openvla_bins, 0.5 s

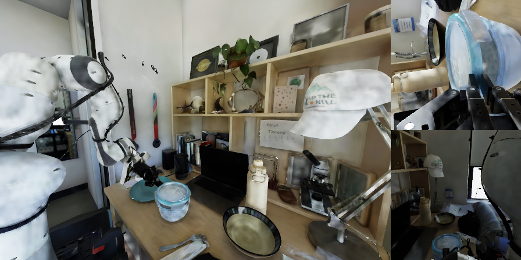R -187 284 641, 82 45 -37, -35 89 30, 12. Camera 483, 0 -99 -13

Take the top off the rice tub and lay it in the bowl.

129 128 128 128 128 128 1
